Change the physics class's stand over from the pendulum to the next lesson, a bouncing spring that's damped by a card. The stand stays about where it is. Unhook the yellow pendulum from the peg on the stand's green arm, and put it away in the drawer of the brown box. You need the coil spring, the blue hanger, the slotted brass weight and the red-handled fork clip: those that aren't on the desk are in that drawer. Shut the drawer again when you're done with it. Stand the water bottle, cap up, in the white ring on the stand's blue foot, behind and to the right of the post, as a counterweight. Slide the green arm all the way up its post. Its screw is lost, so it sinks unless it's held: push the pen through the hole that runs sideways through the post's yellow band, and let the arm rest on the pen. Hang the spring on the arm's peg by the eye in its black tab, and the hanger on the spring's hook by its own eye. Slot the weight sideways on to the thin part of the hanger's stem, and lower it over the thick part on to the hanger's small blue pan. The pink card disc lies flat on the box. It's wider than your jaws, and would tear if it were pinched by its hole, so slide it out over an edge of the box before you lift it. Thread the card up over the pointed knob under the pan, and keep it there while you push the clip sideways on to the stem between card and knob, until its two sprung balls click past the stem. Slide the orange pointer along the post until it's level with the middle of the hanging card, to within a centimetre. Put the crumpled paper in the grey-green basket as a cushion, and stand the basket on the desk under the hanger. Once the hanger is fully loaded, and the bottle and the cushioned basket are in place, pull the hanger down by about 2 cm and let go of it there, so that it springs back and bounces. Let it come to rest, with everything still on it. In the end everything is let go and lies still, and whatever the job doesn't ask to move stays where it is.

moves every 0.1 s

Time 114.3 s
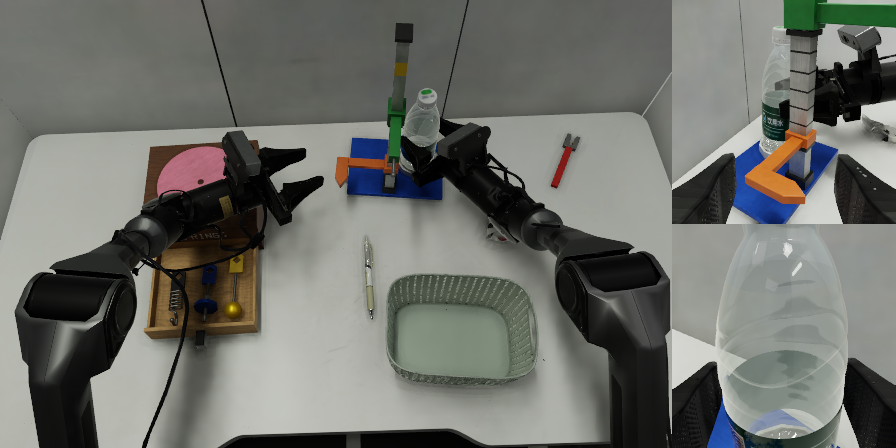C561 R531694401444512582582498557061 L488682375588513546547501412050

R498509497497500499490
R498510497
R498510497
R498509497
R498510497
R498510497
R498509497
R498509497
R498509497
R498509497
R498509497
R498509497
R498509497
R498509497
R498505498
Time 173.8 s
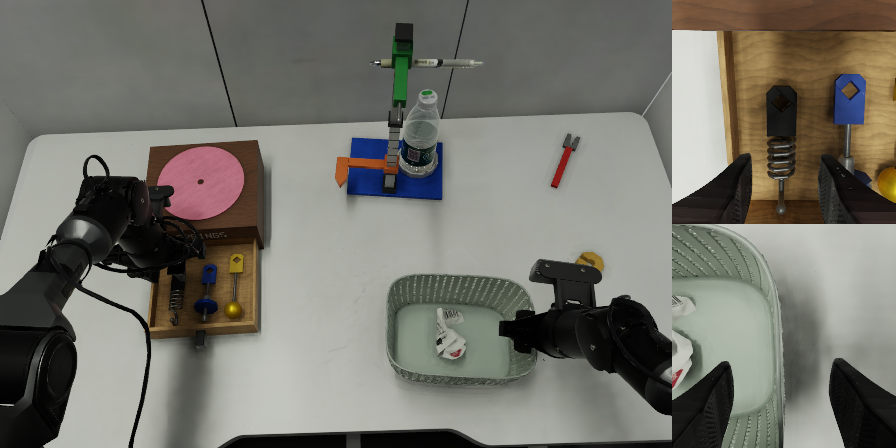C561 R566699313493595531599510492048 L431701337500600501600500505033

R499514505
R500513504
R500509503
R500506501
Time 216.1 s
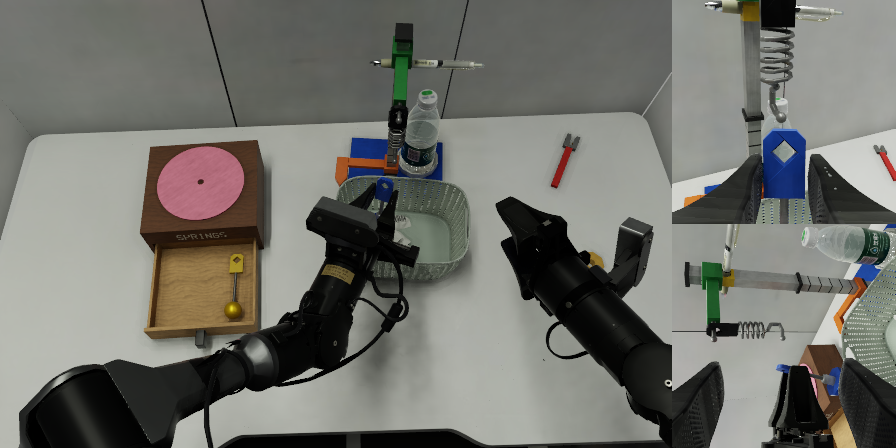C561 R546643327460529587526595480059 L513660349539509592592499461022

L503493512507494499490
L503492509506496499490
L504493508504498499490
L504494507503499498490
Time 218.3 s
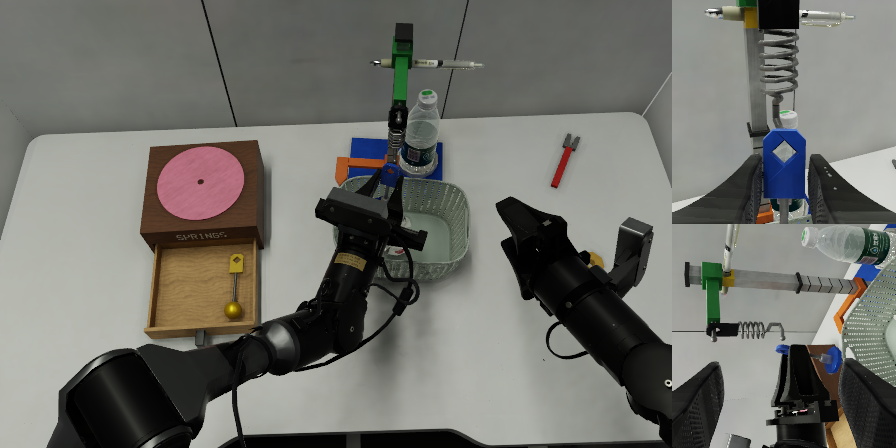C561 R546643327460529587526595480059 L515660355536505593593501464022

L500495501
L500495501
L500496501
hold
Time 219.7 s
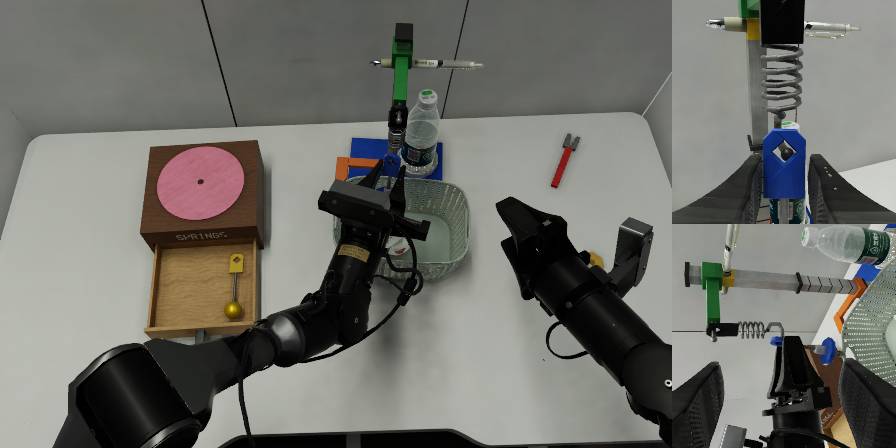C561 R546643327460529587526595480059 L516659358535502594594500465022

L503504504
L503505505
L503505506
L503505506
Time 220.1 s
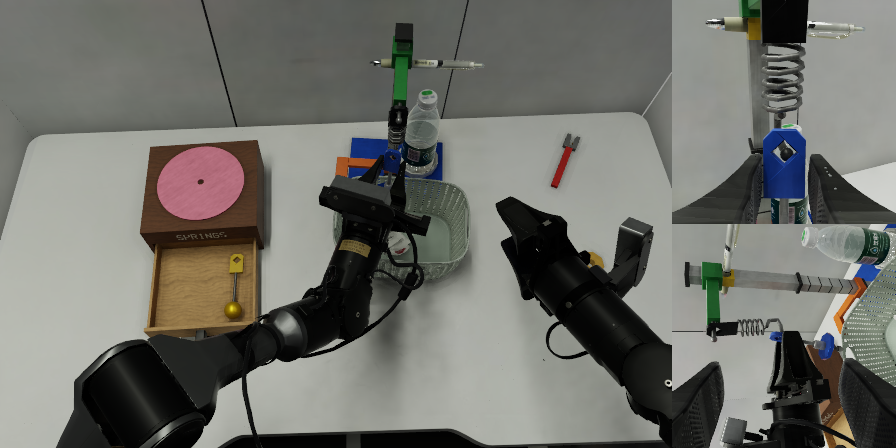C561 R546643327460529587526595480059 L516659360534501594594501466022

L503505507
L503505506
L503505504500501500490
L503506502501501499490
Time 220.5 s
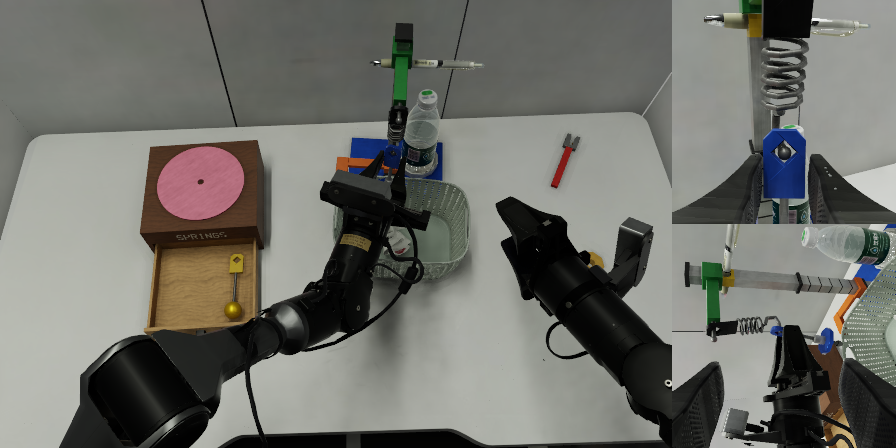C561 R546643327460529587526595480059 L517660362535501594594501465022

L502506501503501499490
L501503501504501498490
L500502501505500498490
L500503500504500498490
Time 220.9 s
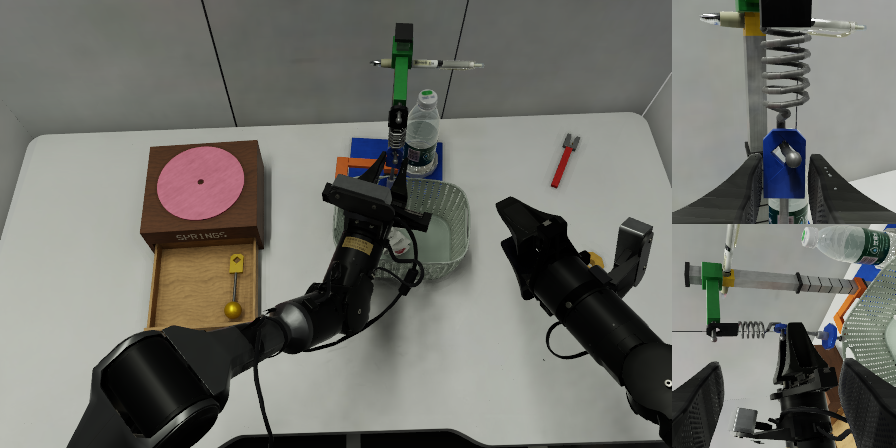C561 R546643327460529587526595480059 L517661363535496593594500465022

L500504499504500498490
L500504499504500499490
L499504499503500499490
L499504499
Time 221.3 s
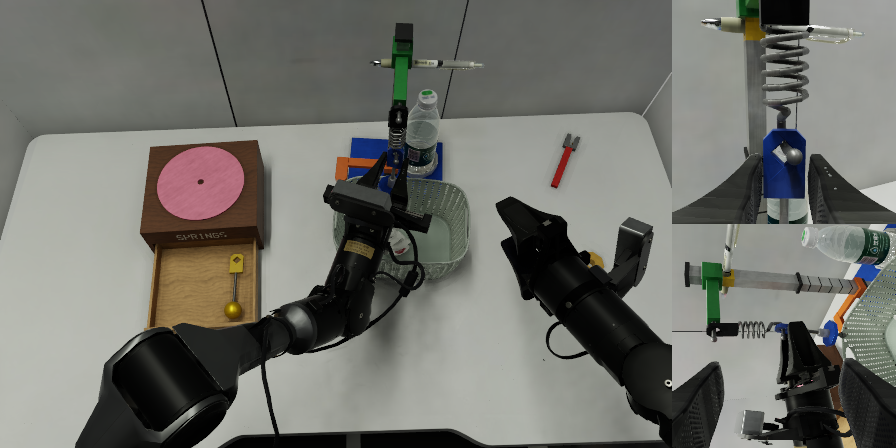C561 R546643327460529587526595480059 L518661363535491593594500465022

L499504499
L499504499
L499505499
L499505499
L499504499
L499504499
L499504499
L499504499
L499504499
L499504499
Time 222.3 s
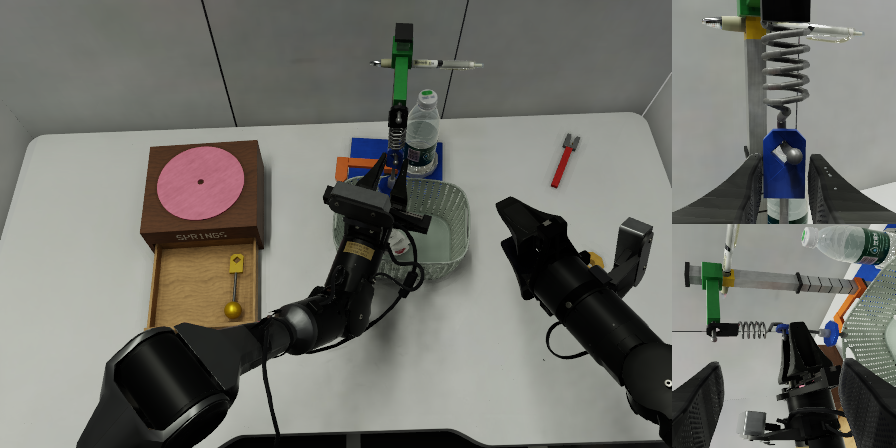C561 R546643327460529587526595480059 L518661363535491593594500465022

L499503500
hold
hold
hold
hold
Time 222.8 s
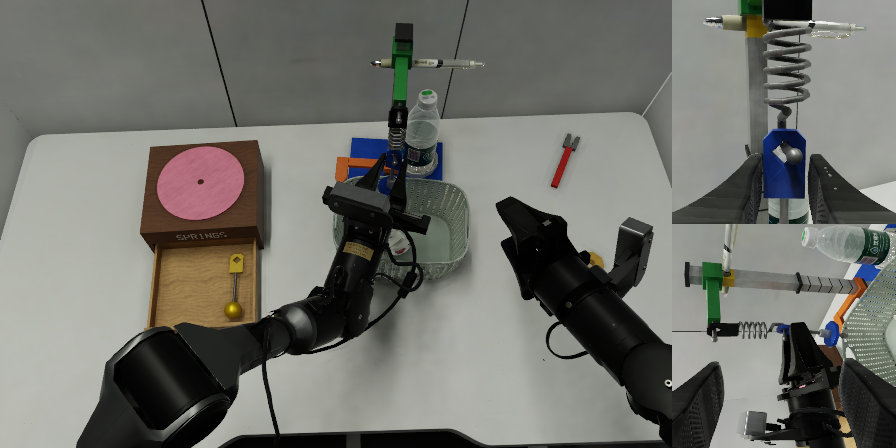C561 R546643327460529587526595480059 L517662363535491593594500465022

L500501500500500500527
L500501500500500500527
L500501500500500500518
hold
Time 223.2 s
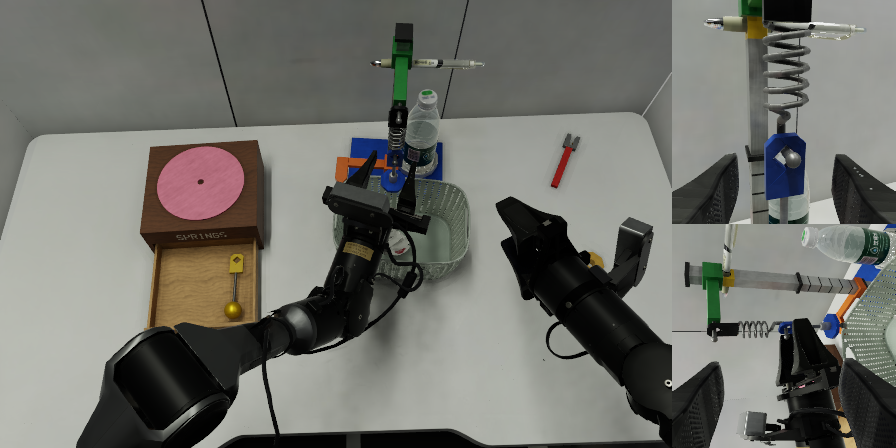C561 R546643327460529587526595480059 L517661363535491593594500465047

hold
hold
hold
hold
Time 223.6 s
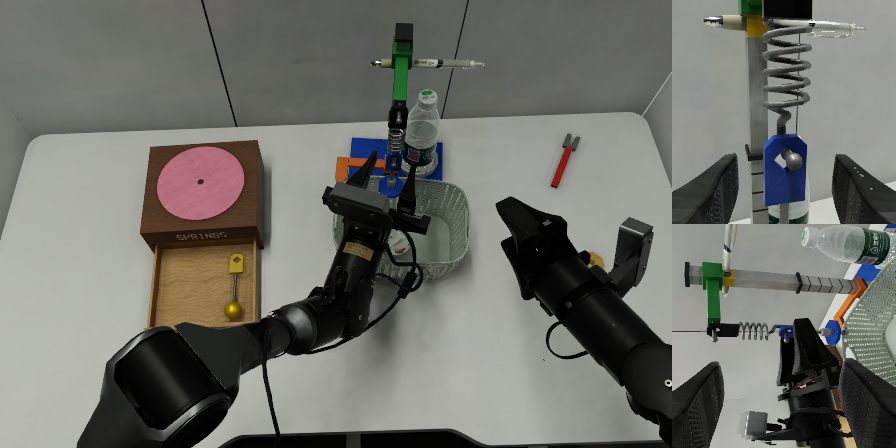C561 R546643327460529587526595480059 L517662363535491593594500465048

hold
hold
hold
hold
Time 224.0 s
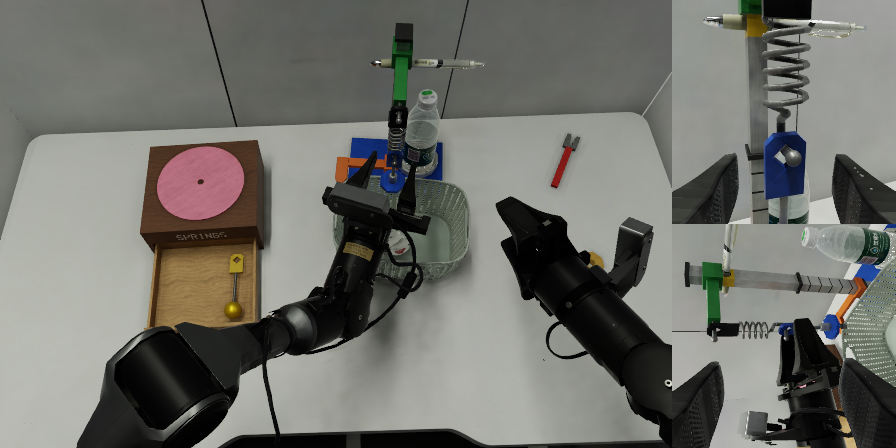C561 R546643327460529587526595480059 L517662363535491593594500465048

hold
hold
hold
hold
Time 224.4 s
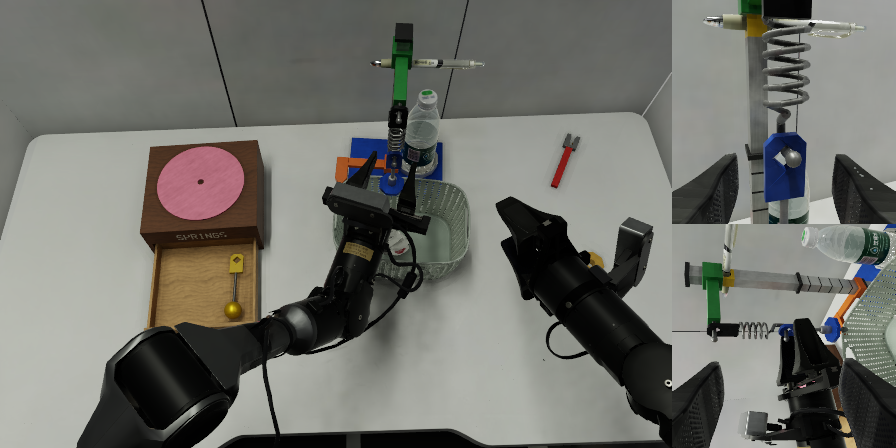C561 R546643327460529587526595480059 L517662363535491593594500465048

hold
hold
hold
hold
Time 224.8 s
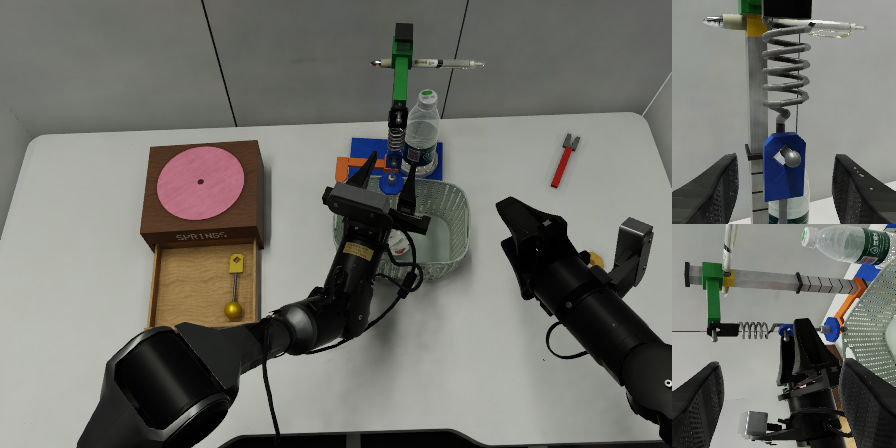C561 R546643327460529587526595480059 L517662363535491593594500465048

hold
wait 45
R507507504499502496500 L495500488
R513514509499504492500 L490500476
R523522514498506487500 L483497467500503500500
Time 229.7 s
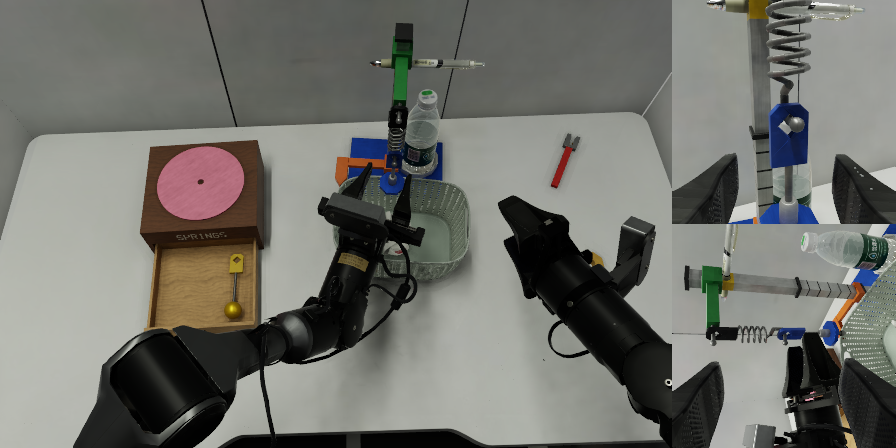C561 R548644328463530588528594480059 L515665358536494593593502464048

R531528517498509483500 L479489464501506499500
R528526513498508484500 L482487472501506498500
R530526512497508484500 L481487479501511499500
R534527511496508482500 L477489485500514500500
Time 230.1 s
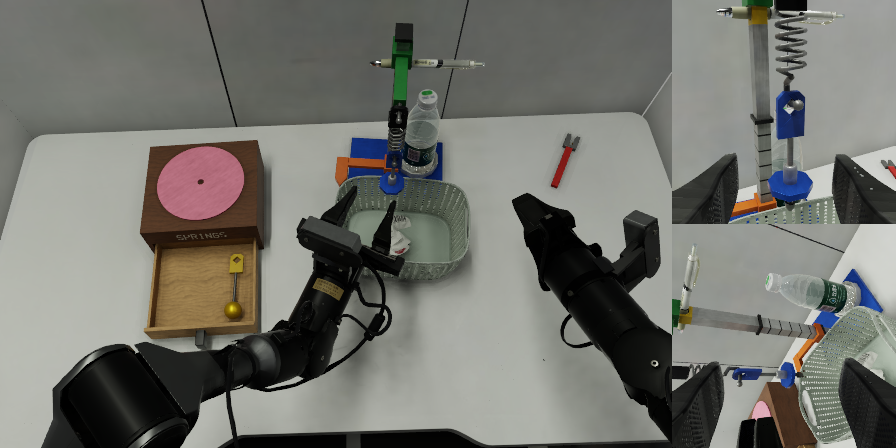C561 R556652334476537590542587475059 L509664349544495590590502456048

R532524510496508484500 L478490489500514500500
R534526509495508484500 L478493489499515500500
R536527508494509483500 L478494487498517501500
R534525506494508484500 L480495488498516501500
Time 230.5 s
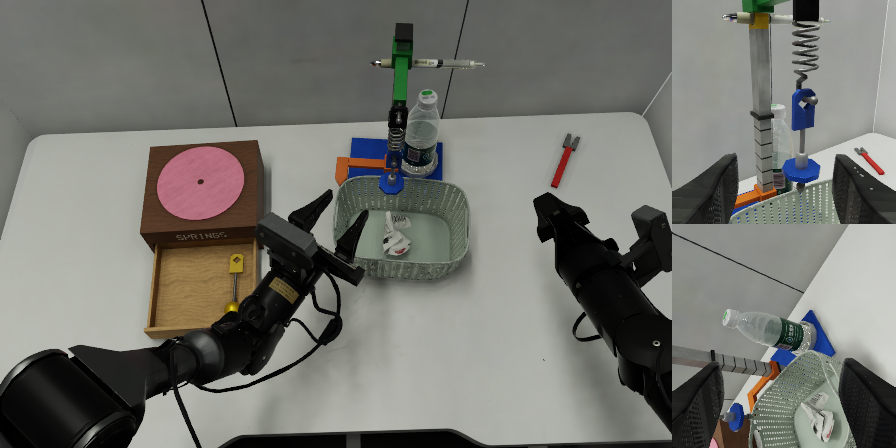C561 R566658337490543590554578469059 L500663346558497581581502442048

R535526506496507482500 L476495487498518502500
R538526508497506480500 L473496486497520503500
R528520505498504485500 L481496488498515502500
R529519505498503484500 L482497487498515503500
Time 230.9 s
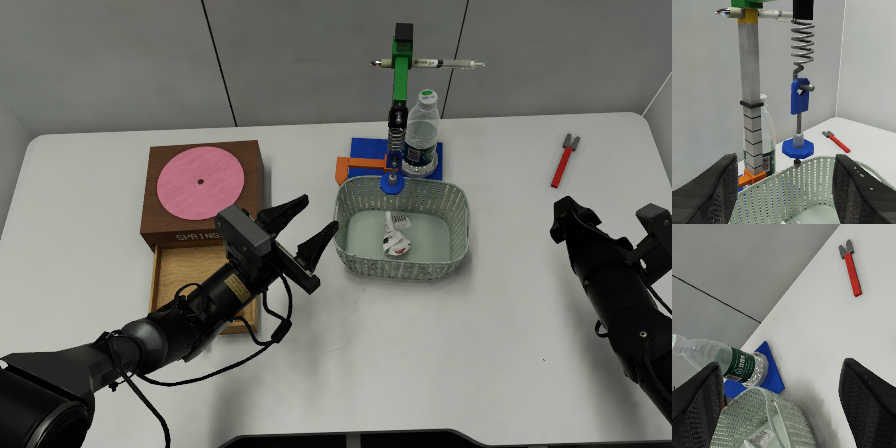C561 R576665340504546589566566463059 L492663343572502569569501428048

R533520505497504482500 L480497487498515502500
R529518503497504485500 L483495490499512501500
R531519503497503483500 L489494491499510500500
R535521503496502480500 L492492492500509500500
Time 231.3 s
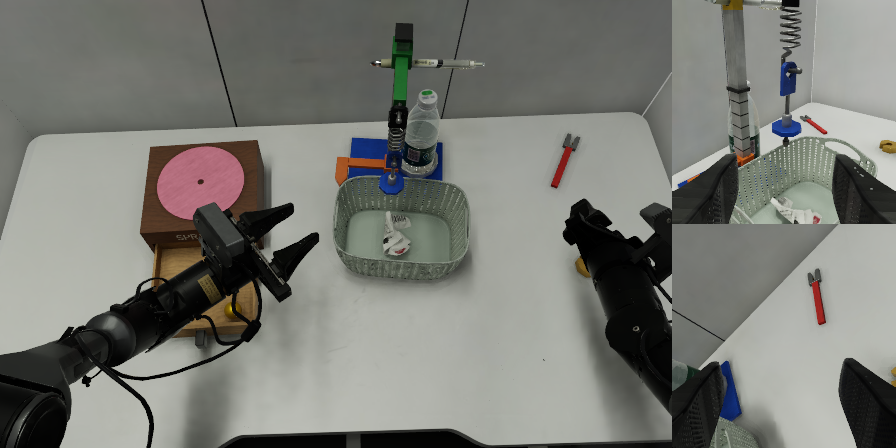C561 R585670342515547587574553459059 L486664340580506559559500419048

R528517502497501485500 L494490495501506499500
R528518501497500483500 L497489498502503499500
R531520501496500481500 L500488500503501498500
R535525502495498478500 L501487501503500498500
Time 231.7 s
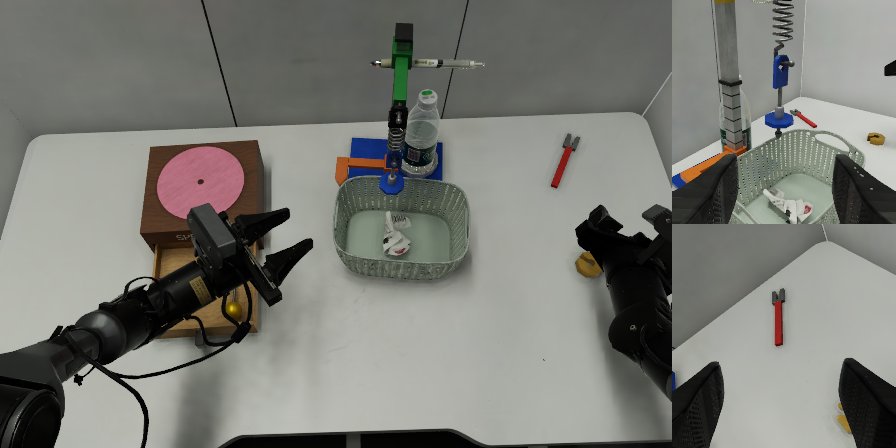C561 R595676343524546585583536458059 L485665338582508556556499417048

R535527502495496477500 L501487501503500498500
R530530501495492477500 L501488501503500498500
R525532500495490478500 L501488501503500498500
R517536498495486481500 L501488502503500498500
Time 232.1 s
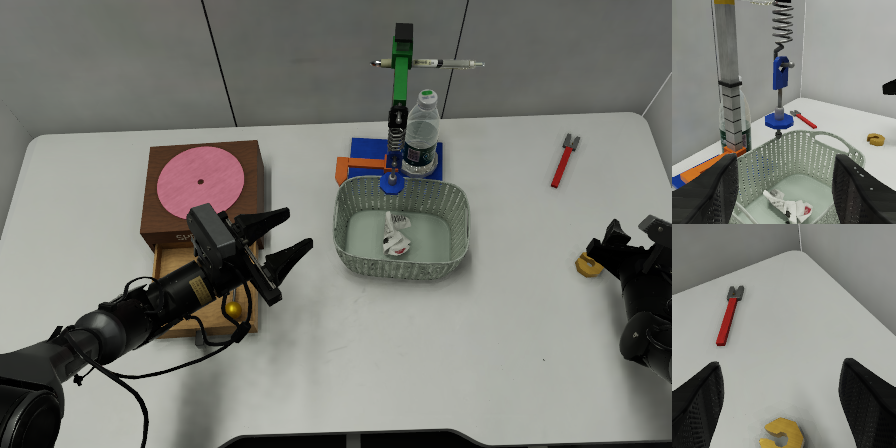C561 R605686344529545585593510464059 L485665338582507556556499417048

R511538496495483484500 L501488502503500498500
R502539493496481489500 L501488502503500498500
R494537491497481494500 L501488502503500498500
R491529491498484497500 L501488501503500498500
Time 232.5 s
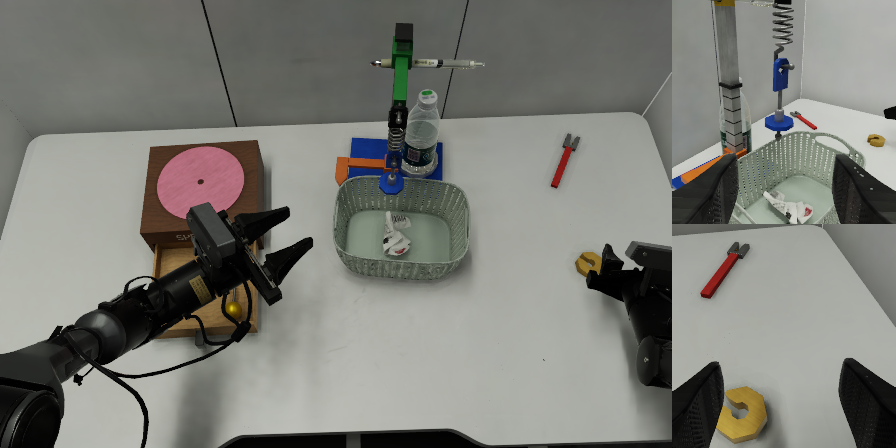C561 R607699343518546587598495483059 L485664339582507556556499417048

R489523491499487500500 L500490501503500498500
R488518491499489502500 L500493501
R488515491499491503500 L500495501
R490513491499493503500 L500496501
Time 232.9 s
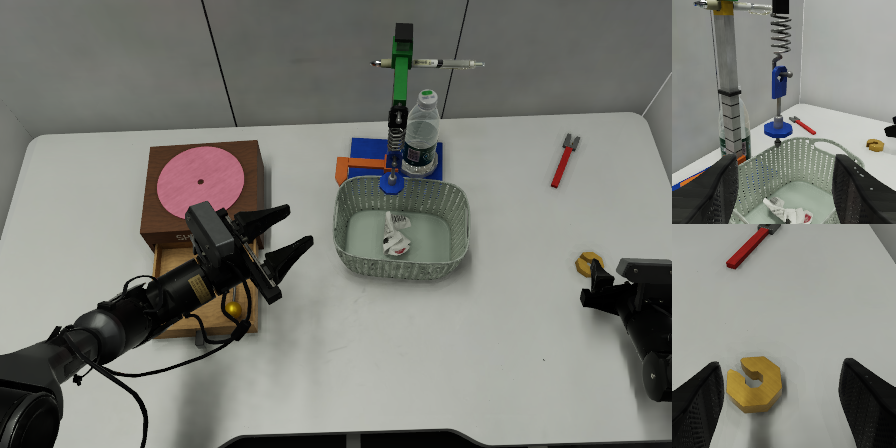C561 R604704341507547588600495495059 L485663338583505556556500417048

R491511492500494503500 L500496501
R493509492500496503500 L500496501
R493507493500496503500 L500496501
R493507492500496503500 L500496501
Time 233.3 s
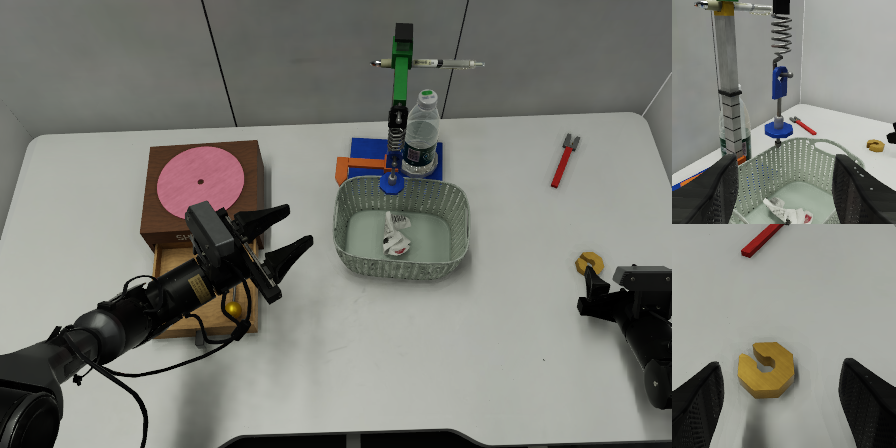C561 R603707340502547588600496500059 L485663339583505556556500417048

R492507492500496504500 L500496501
R492507492500497504500 L500497501
R494505494500498503500
R496503495
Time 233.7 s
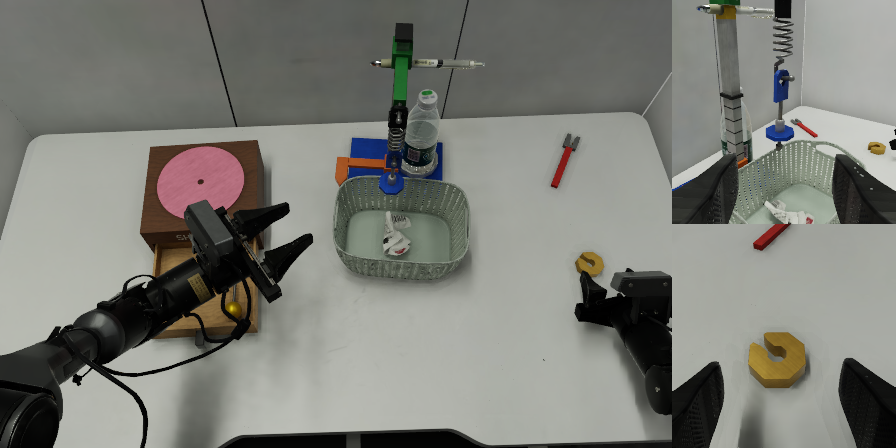C561 R601708339498547588600498504059 L485662339583505556556500417048

R497501495
R498501496
R498501496
R498501496
R498501496
R498501496
R498501496
R498501496
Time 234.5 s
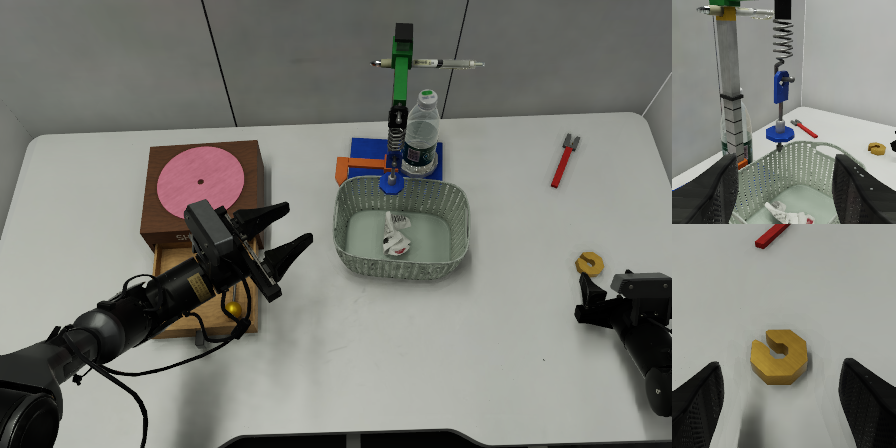C561 R601709338497547588600499504059 L485662339583504556556500417048

R498501498
hold
hold
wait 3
R499506508
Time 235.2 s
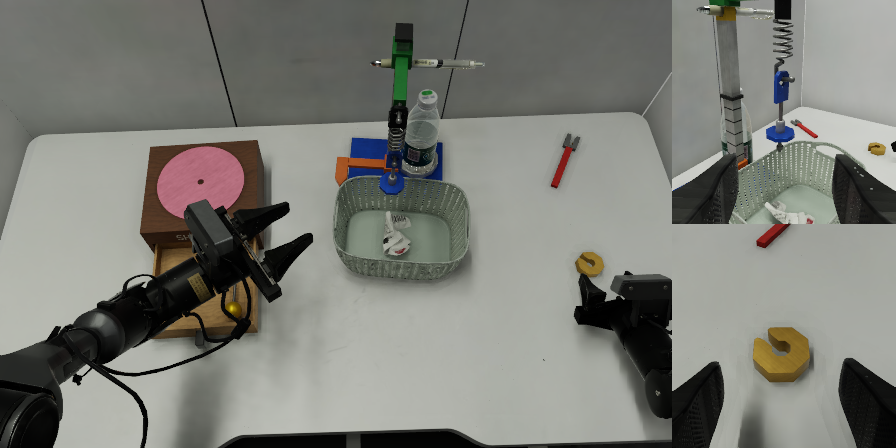C561 R600709338497548588600500504059 L485662339583504556556500417048

R499511517500501500500
R500513522
R502510524
R503508520
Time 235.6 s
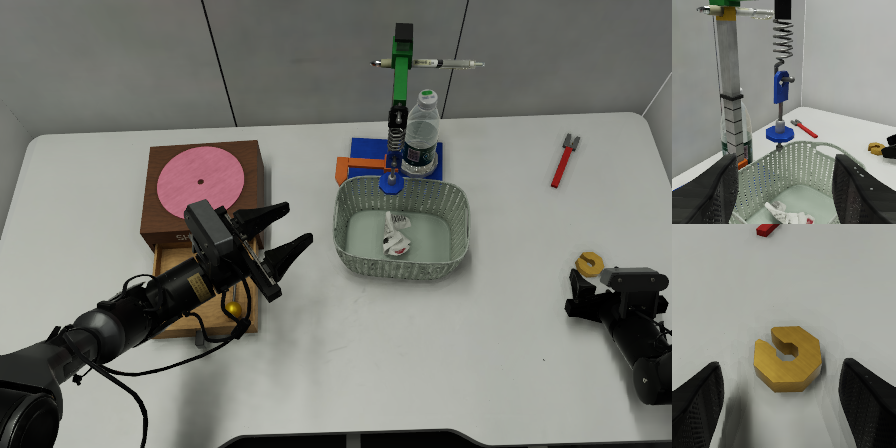C561 R599714343497549587600501503059 L485662339583504556556500417048

R503506517
R502505515
R502504514
R502501511
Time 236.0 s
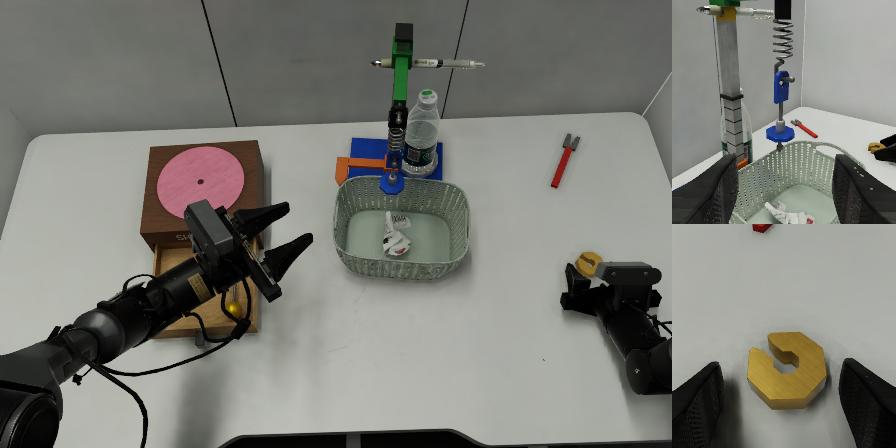C561 R600717346497549587600502503059 L485662339583504556556500417048

R502498508
R502497506
R502497505
R502497505501500499491
R502497505501500499491
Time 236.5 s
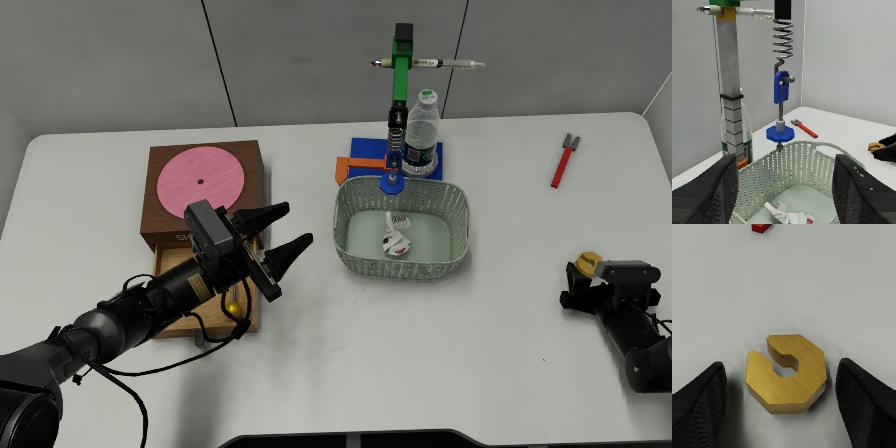C561 R600717347497549587600502503053 L485662339583504556556500417048

R502497505501500499482
R502497504501500498482
R502497504501500498482
R502497504501500499482
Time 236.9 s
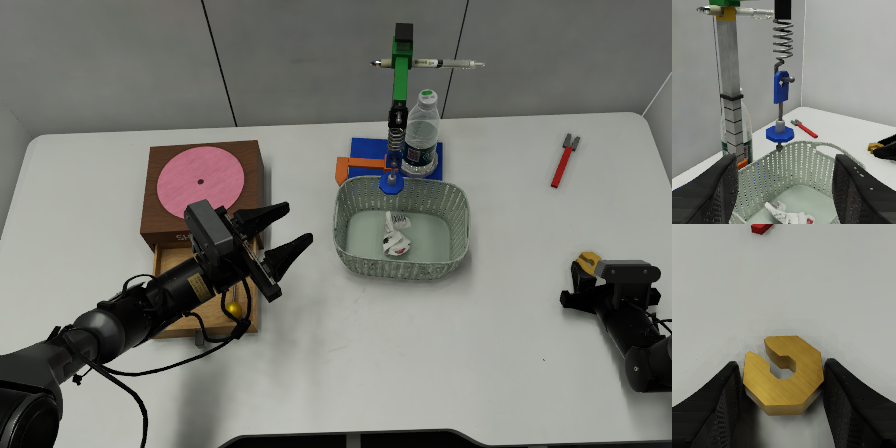C561 R600717347497548587600502503040 L485662339583504556556500417048

R501498504501500499491
R501498504501500499491
R501484503501500499491
R501470503
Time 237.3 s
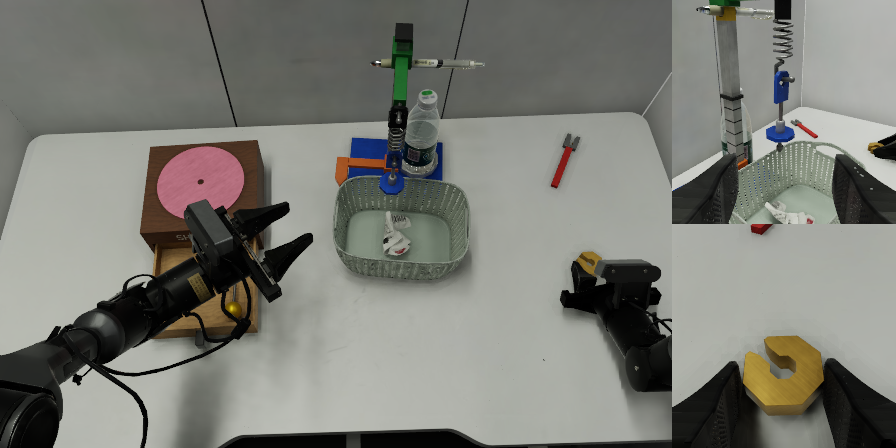C561 R600716347497549587600501502040 L485662339583504556556500417048

R501456503
R500447502
R498455501
R497465500
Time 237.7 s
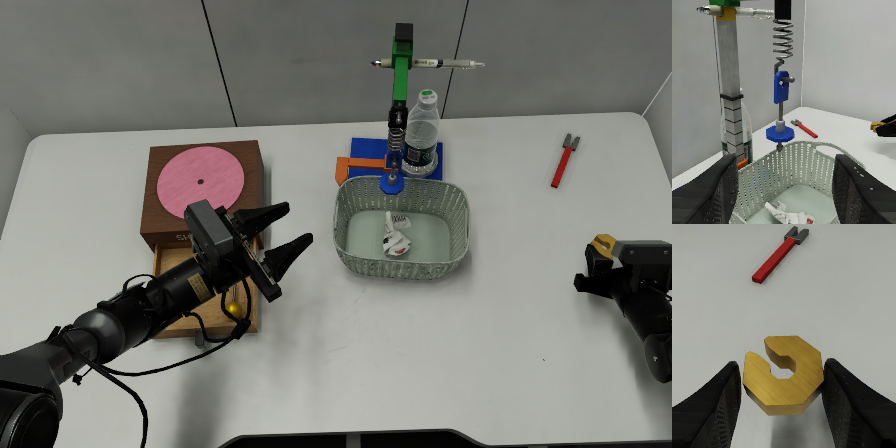C561 R601702348498548587600501501040 L485662339583504556556500417048

R498480500
R499487501
R499491502
R500491503
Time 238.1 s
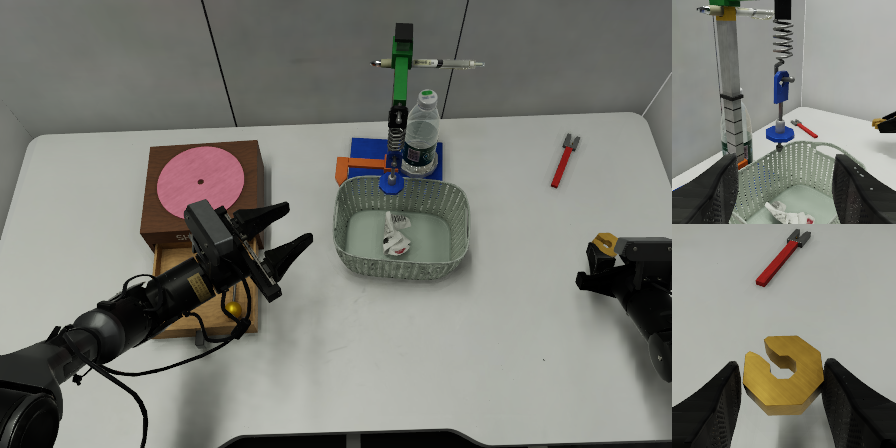C561 R600700347498550587600502502040 L485662339583504556556500417048

R500491503
R500490503502500498490
R500490503502500498490
R500490503503500498490
R500490503503500499490
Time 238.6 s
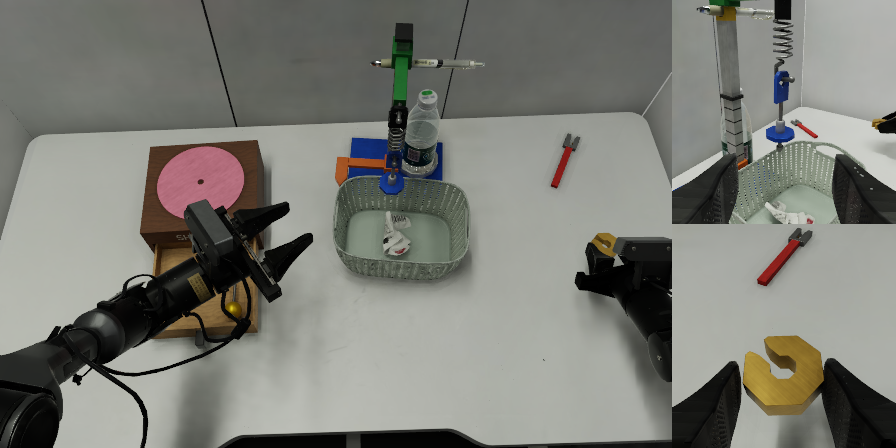C561 R600700347498550587600501502040 L485662339583504556556500417048

R500491503503500499490
R501491503503500499490
R501490503503500499490
R501490503503500499490
R488485505503497499490
R476480507503494498490
R465475508503492499490
R461474508502492499490
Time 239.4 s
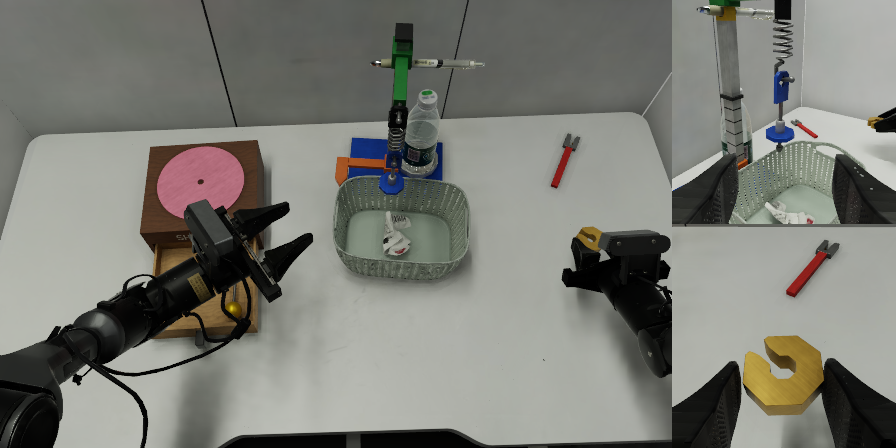C561 R592697348492549587600501509040 L485662339583504556556500417048

R463475508502492499490
R463475508502492499490
R463472510503493500490
R463471510503493500490
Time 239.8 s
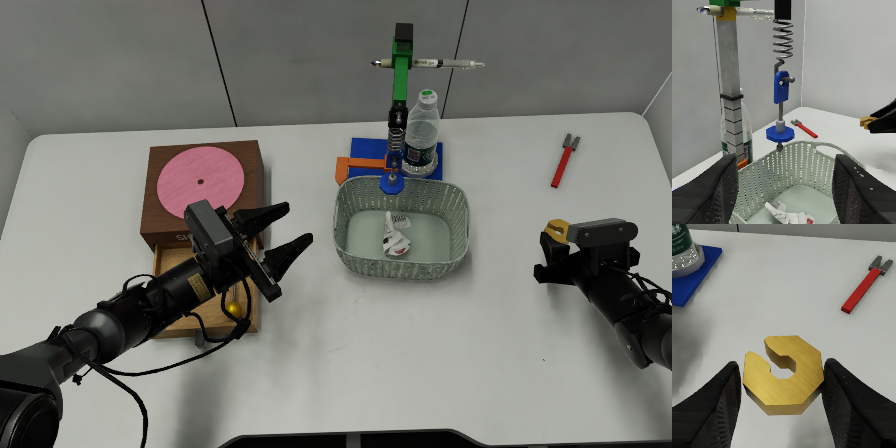C561 R578692349483550585598500519040 L485662339583504556556500417048

R463471511503493500490
R463470511503492500490
R463471510503492500490
R462470510503492500490
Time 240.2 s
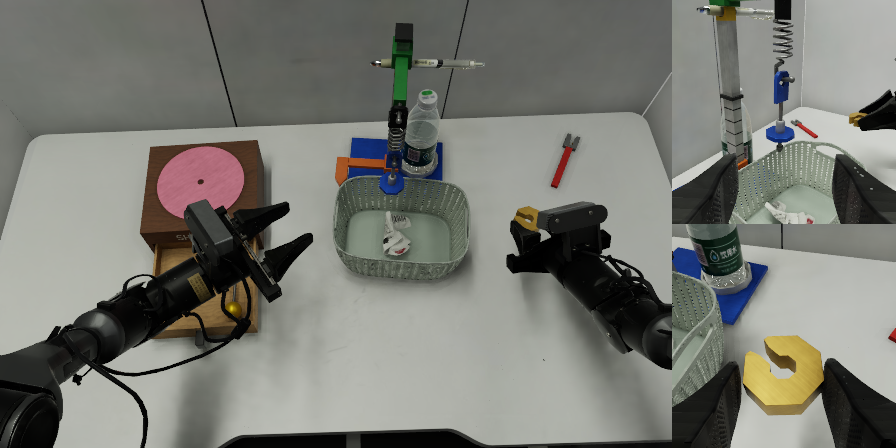C561 R566686352475550583596501528040 L485662339583504556556500417048

R460470509504492500490
R461470509504492500490
R460469509503492500490
R460468510503492501490
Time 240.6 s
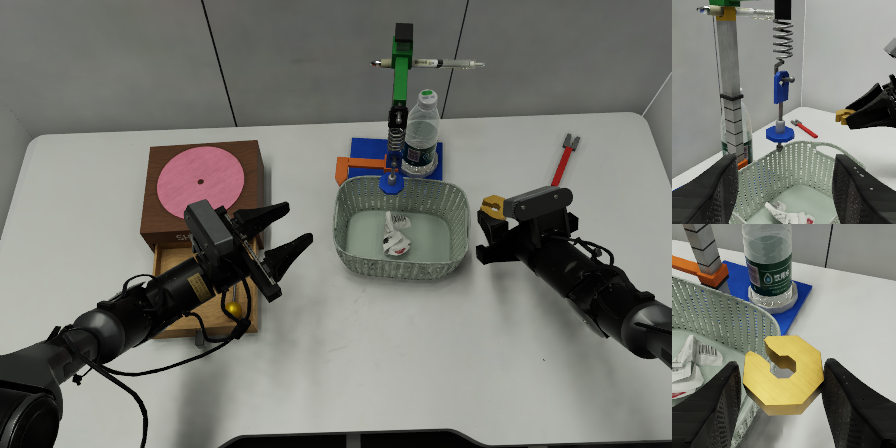C561 R553681354468550580593501537040 L485662339583504556556500417048

R461468509503491500490
R460469509504492500490
R462472508503493500490
R465475508503494500490
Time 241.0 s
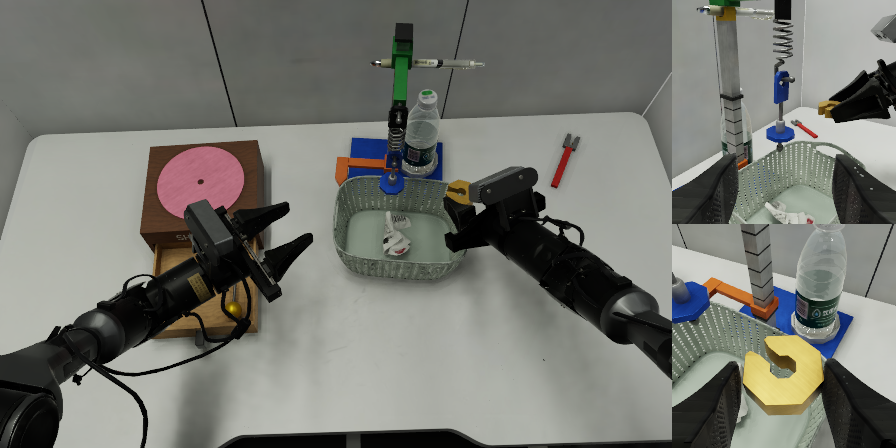C561 R540674356460549578589501545040 L485662339583504556556500417048

R478482506502496500490
R481488506502497500490
R483491507
R482491507
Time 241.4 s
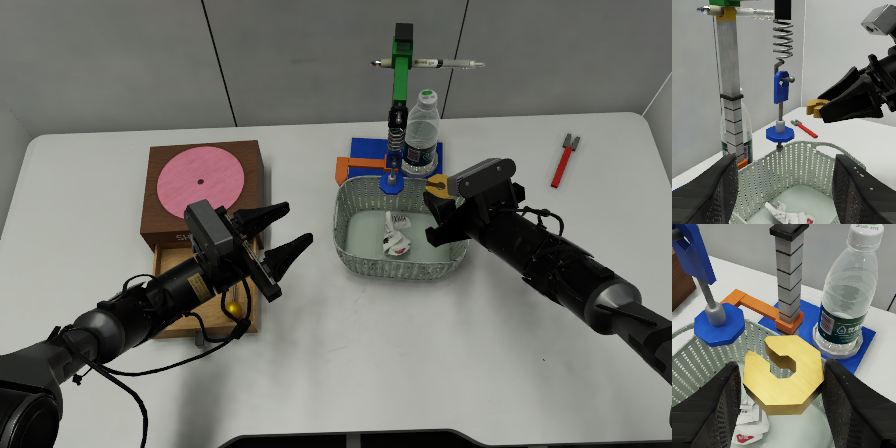C561 R533672357457549576587501549040 L485662339583504556556500417048

R484490507
R487489506
R490490506
R490490506
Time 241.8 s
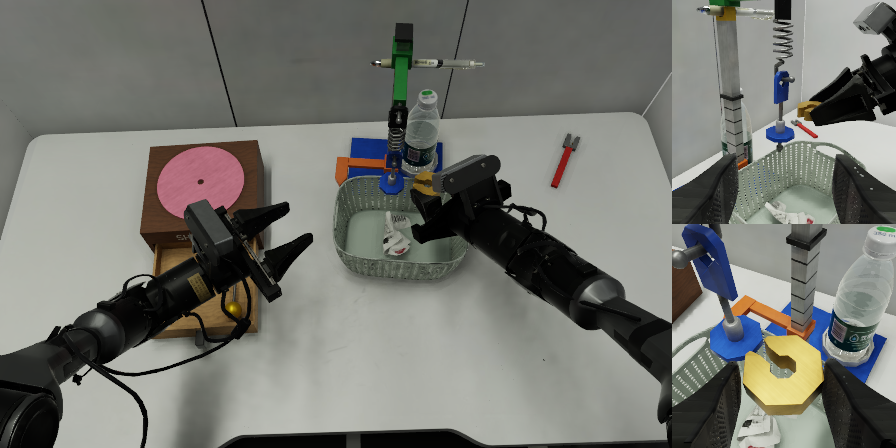C561 R529672358457549576587501549040 L485662339583504556556500417048

R490491506
R490490505
R492490505
R495490504
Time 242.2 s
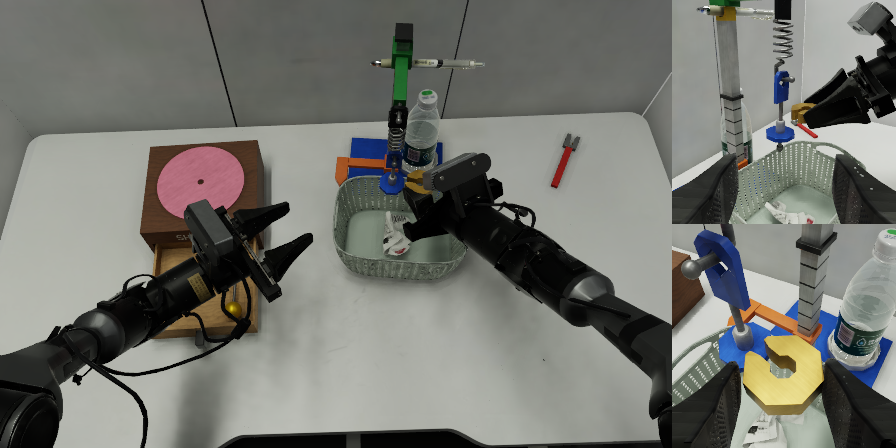C561 R526672359457549576587501549040 L485662339583504556556500417048

R497490503
R497491503
R497490503
R498490503
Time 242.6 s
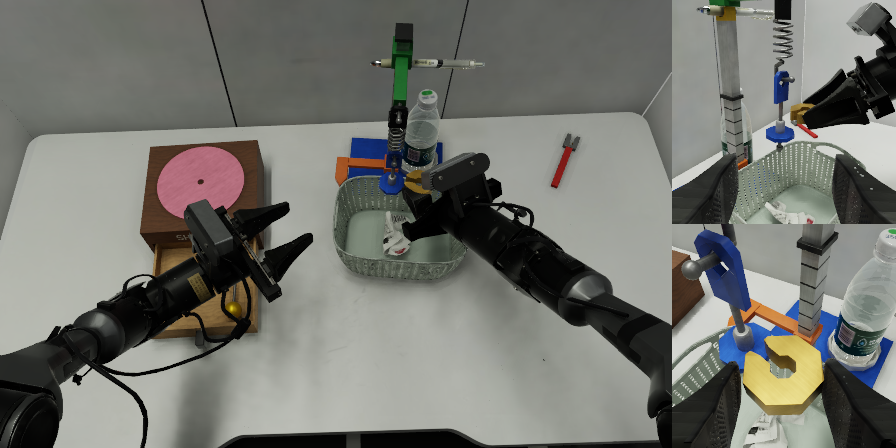C561 R526672359458549576587501548040 L485662339583504556556500417048

R498490503
R498490503
R498490503
R498490503
R498490503
R498491502
